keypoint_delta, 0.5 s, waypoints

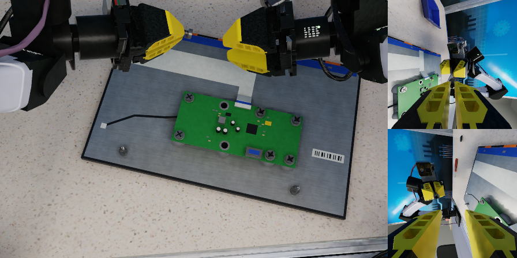R 68 569 356, -97 23 -1, 23 97 4, 40. L -16 538 360, 95 20 22, 22 -97 -7, 6. Camera 711, 2 93 37, 100 -2 0

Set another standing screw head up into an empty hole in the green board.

R481502491508438529480450522 L515526502498461504510449500
